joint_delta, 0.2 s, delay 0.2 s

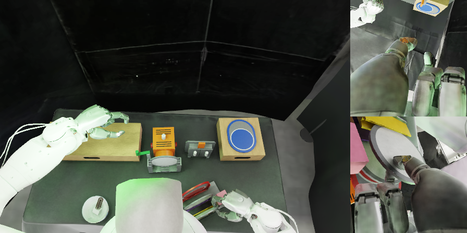R joints -68 -64 125 124 -118 -9 31, 216 -225 125, -4 53 -85, -92 -36 -18, 3, tips -41 -88 192, -41 -98 191, -26 -78 97, -6 -80 91, 13 -87 80. L joints 124 -73 -34 107 -67 -7 21, 450 142 382, 9 -72 -69, 88 -27 39, 26, tips -45 79 194, -44 112 194, -25 78 97, -4 81 92, 15 85 82. Camera 48 -43 1220, 48 0 -88, 4 -100 2

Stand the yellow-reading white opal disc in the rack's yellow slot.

R484483504496507483490497t500500500i500500500 L500500500500500500500502t500500500i500500500m500500500
